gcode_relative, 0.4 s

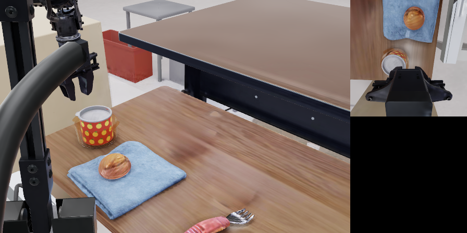R 210 229 131, 3 0 -100, -100 2 -3, 24. Camera -120 -294 418, 65 57 -50, 66 -75 0

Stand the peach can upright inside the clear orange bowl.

M2
